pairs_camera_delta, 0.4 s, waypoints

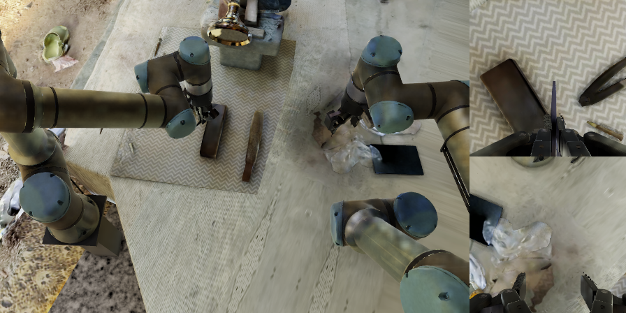R 306 -85 1047, -1 43 90, -92 34 -17, 65. L -102 -123 1189, -1 46 89, -75 -60 30, 8. Camera 1115, 1 -43 -90

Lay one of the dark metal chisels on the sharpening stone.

R: position x=+0 y=+0 z=+0 rotation rx=+0.0 ry=+0.1 rz=+0.0 grip=+1 | L: position x=+22 y=+29 z=-19 rotation rx=+1.3 ry=-5.0 rz=-8.7 grip=-8
